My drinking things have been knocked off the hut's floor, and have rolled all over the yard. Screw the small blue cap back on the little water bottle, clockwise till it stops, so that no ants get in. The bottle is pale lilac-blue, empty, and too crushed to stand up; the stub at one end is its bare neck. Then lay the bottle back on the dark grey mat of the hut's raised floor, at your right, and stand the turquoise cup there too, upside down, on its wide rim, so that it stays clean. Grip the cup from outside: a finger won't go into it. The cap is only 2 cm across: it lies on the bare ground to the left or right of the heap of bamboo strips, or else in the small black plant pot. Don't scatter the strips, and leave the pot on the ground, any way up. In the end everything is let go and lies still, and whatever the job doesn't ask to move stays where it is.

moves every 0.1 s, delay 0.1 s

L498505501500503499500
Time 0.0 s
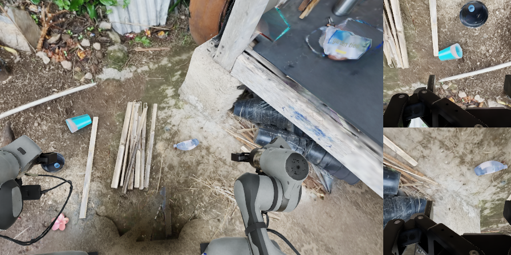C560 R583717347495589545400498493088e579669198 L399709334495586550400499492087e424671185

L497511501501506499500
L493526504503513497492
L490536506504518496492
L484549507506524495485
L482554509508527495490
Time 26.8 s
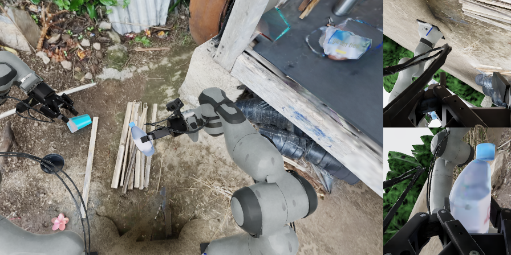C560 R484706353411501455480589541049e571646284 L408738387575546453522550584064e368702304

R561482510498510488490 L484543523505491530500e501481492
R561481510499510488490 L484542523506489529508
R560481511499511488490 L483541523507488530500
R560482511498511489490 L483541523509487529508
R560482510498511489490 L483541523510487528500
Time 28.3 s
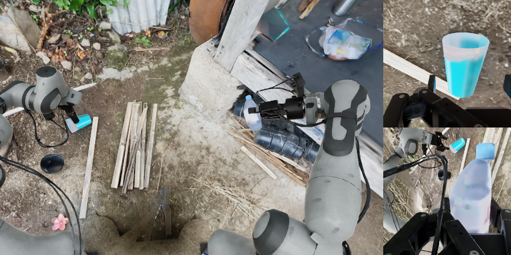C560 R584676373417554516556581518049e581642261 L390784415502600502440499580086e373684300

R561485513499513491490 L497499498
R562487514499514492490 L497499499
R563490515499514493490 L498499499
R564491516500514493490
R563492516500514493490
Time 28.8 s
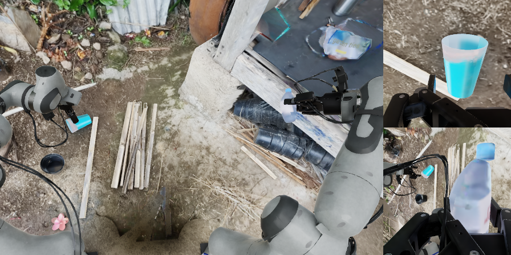C560 R617670381432565535569572500049e587643268 L390784414501600502440500580086e374683299

R563493515500514493490
R564496515501514493490
R565497516501515493490
R564499516501515494490
R563498516501514494490
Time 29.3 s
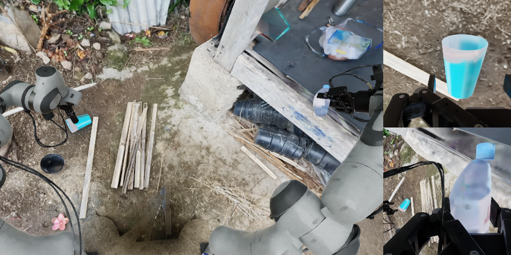C560 R650667388453571552575564481049e595647277 L390784414501600502440500580086e374683299

R564499516502514495490
R565498517503515495490
R564499517503515495490
R563498517503515495490
R556502515503513496490
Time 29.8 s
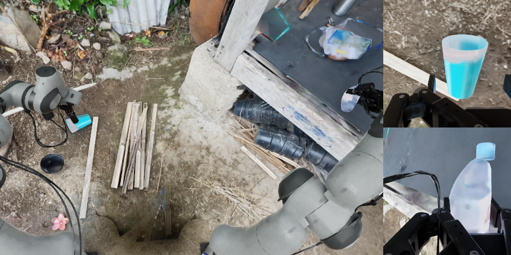C560 R684668396476572565573557463049e605653287 L390784414501600502440500580086e374683299

R549505513503512496490
R532516511502507498490
R520523510
R510522507
R507514504
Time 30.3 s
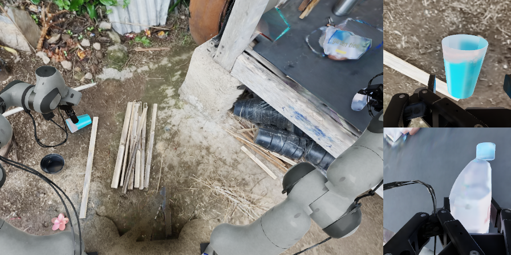C560 R700677401485572568571556456049e611658293 L390784414501600502440500580086e374683299

R500503501
hold
hold
hold
R500504500 L499506500
R500507500 L499512500499500501500
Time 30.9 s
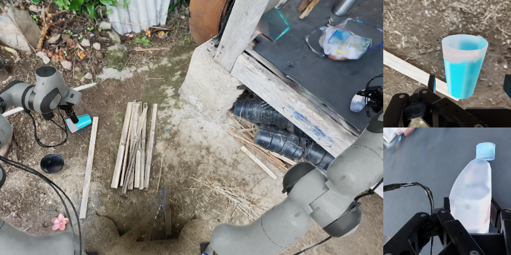C560 R700677402486571569571556457049e612659293 L389785414501600501440500580086e374684300

R500507500500500500530 L498525500498500501500
R500507500499500500530 L499533502498500502500
R500506500499499500530 L498535503
R501500500500500499522 L499531502
R502492494500500500514 L499520501500499500460
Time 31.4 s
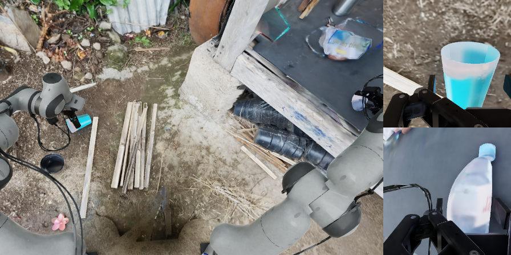C560 R700679402485571569571556457069e611658293 L389798414499600499440501580086e374689304

R503488489500500500505 L499514501500499500460
R505473476 L500506502500500500460
R506462468 L500502501500500500460
R506461466 L500502501500500500460
R505467472 L500502501500500500460
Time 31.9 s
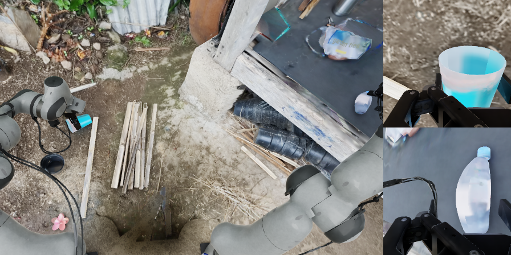C560 R703665389486571569571556457078e613658289 L389802414499600499440501580071e373692305

R504481484 L500502501500500500460
R503488491
R501495497e502503505
R501498500e500502505
hold
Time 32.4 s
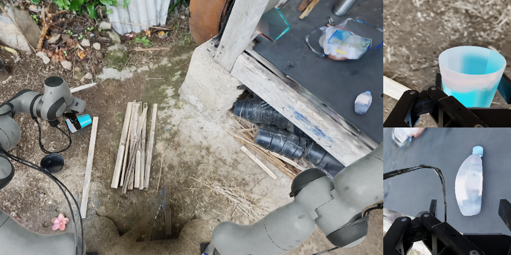C560 R704659384485571569571556457078e616659288 L389802414500600499440501580071e373692305

hold
hold
hold
hold
hold
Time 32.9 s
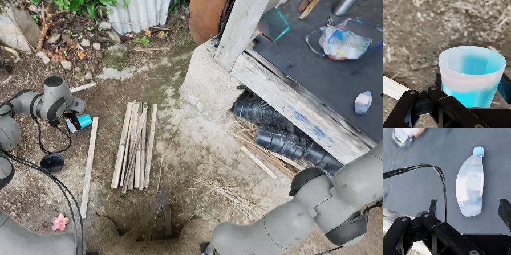C560 R704659385486571569571556457078e616659288 L389802414499600499440501580071e374691305

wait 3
R496500498 L500493500
R492500497500499500500 L500486500
R481500492501496501500 L507465498
R475500489501495501500 L514451494499500499490
R465501484502493502500 L533448488497501493490
R458500483502492502500 L547456484496502487490
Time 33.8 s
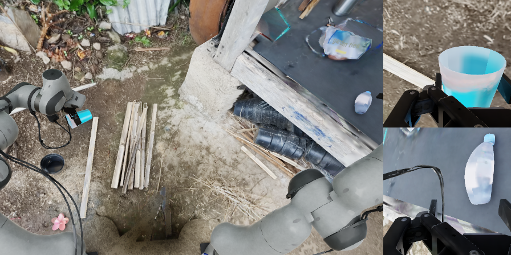C560 R694659381479570569573558463078e608653283 L395785413503600498440503580071e374685302

R454502481502491503500 L554465483496502484490
R454502481502491503500 L553465483496502486490e493498491
R454503481503491503505 L555463482495502487490e494499493
R454502481503491502505 L555463483495501486490
R453502481503491502505 L554465484496501486490
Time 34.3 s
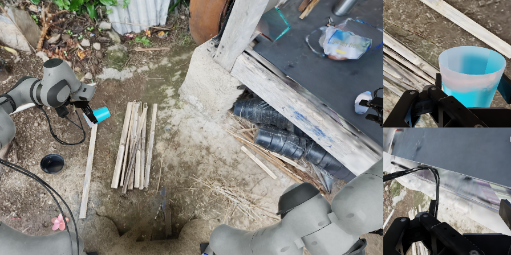C560 R670658371464565567574563478084e595645269 L424767406529595490446525581071e374682298

R453503483503491503500 L554464484497502486490
R453505485503491503500 L555463483496502487490
R453505486504491503500 L555463483496501487490
R451505489504491503500 L554464484496501486490
R451505491504491503500 L555464484497501486490
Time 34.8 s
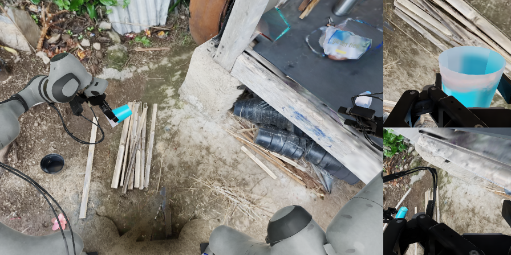C560 R645659364450559563573568495085e584643255 L453748398551585483457542580071e374682299

R451507495504491503500 L555465485497501486490
R451506497505492503500 L556464484497501487490e499510507
R451507499505492503500 L556463484497501486490e500512509
R451508500505492503500 L555463485497501486490
R452509504505492504500 L554465485497501486490
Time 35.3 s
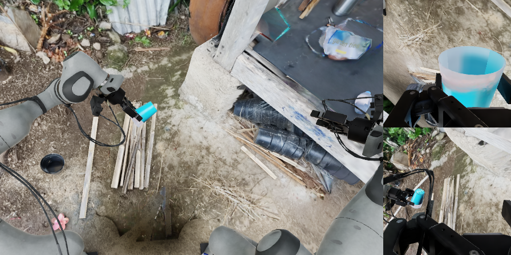C560 R620662362437551558569572512085e577643244 L482730390570568478471555578071e374686302

R453509506505492504500 L555463484497501487490
R453510508505492504500 L556463485497501486490
R453509510505492504500 L554464485497501486490
R453510511505493504500e501503487 L554464485497501486490
R453510511505493503500e502503488 L555463484497501487490
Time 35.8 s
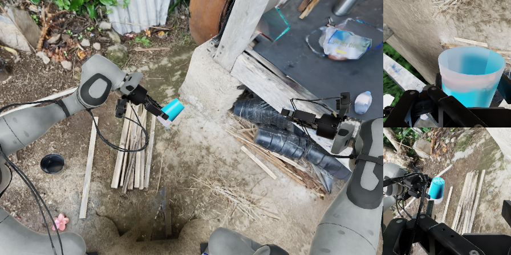C560 R598665366426543552561575526085e574644239 L508713384583549473486564576071e378690308

R454510510506493504500 L555462484497500486490
R456510510506493504500 L555462485497500486490
R462510510505494504500 L552465486497500486490
R465507509504495503500 L550465486498501487490
R474505506503497502500 L541470489499501489490
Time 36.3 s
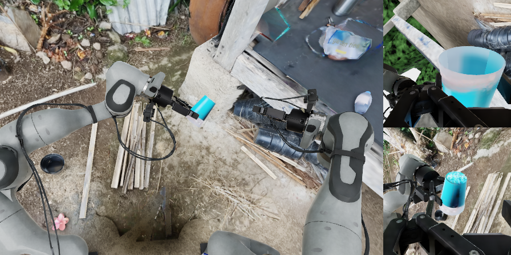C560 R574670372417533544552575541085e574645236 L539693375592524471505569572071e388695316

R479505505503497502500 L533475491499500491490
R486503503502498502500 L519484495499500494490
R491503502 L511489495499500496490
R497502501 L503494497
R498502500 L500495498
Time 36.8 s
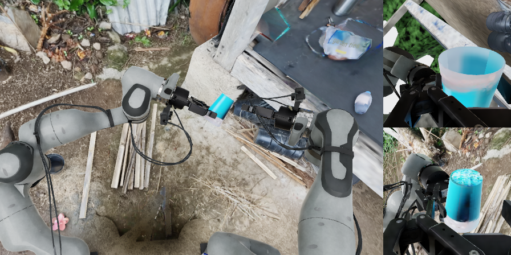C560 R567671374415531542549575544085e575645237 L549686373594515470511570571071e395698320

L499497498
L499498498
L499498499
L500499499
hold
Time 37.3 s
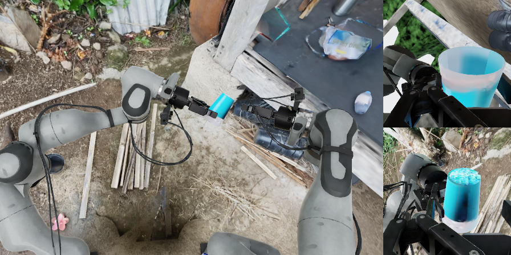C560 R567672374415531542549575544085e575645237 L549685373594515470512569571071e395698320

hold
hold
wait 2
R495503502502500500500
R489506503
R479511507502500500500
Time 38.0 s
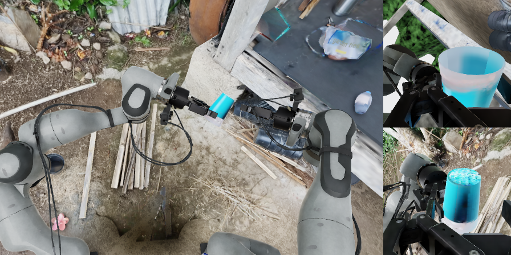C560 R565673374415529543549575546085e574645236 L549685373594515470512569571071e395698320

R472512511502501499500
R471512514
R473510513
R483506510501500500460
R489504508501500500460
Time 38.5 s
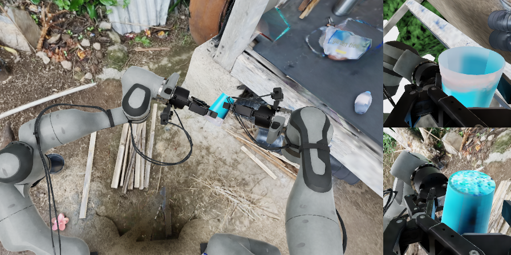C560 R553677379415529544550573547084e574645236 L549685373594515470512569571071e395698320

R496502504500500501460
R498501501500500500460
R500500501500500500460
R500500500500500500460
R500500500500500500460
